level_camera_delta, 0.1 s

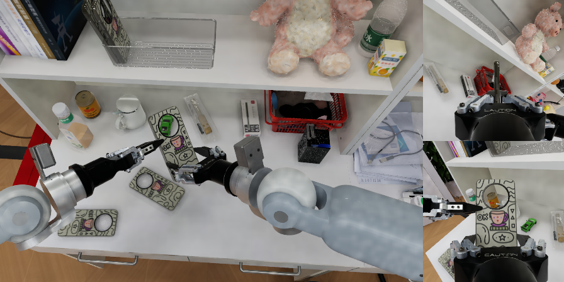R -71 651 316, -67 54 51, 72 30 63, 80. L -118 608 332, 72 30 63, 60 -72 -35, 10. Camera 922, 0 88 48, 100 0 0

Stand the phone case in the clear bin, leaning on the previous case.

R500501500500500500522 L501499500500500500490
